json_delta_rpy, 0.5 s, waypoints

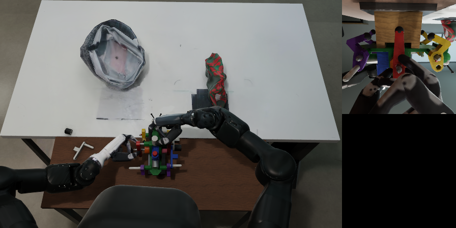R 440 32 172, -73 64 -25, 65 76 1, 18, tips -74 92 151, -80 133 160, -83 101 130, -110 121 131, -96 103 84. L 443 85 104, 8 -100 -1, 100 8 -1, 18, tips 65 99 154, 69 141 158, 74 111 130, 101 133 132, 88 112 84. Camera 28 -40 1102, 49 2 -87, 5 -100 1

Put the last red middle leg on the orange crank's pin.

{"right": {"position": {"x": 1.4, "y": -1.4, "z": -2.0}, "rotation": {"roll": -0.7, "pitch": 0.3, "yaw": -0.8}, "grip": 0.00, "thumb": {"thumb_x": -0.1, "thumb_y": -0.6, "thumb_z": 0.1}, "index": {"index_x": 0.0, "index_y": -0.3, "index_z": -0.1}, "ring": {"ring_x": 0.0, "ring_y": -0.1, "ring_z": 0.0}}, "left": {"position": {"x": 0.3, "y": -12.0, "z": -0.1}, "rotation": {"roll": 0.1, "pitch": 0.7, "yaw": 0.1}, "grip": 0.00, "thumb": {"thumb_x": 0.0, "thumb_y": -0.1, "thumb_z": 0.0}, "index": {"index_x": 0.0, "index_y": -0.1, "index_z": 0.0}, "middle": {"middle_x": -0.1, "middle_y": -0.1, "middle_z": -0.1}}}
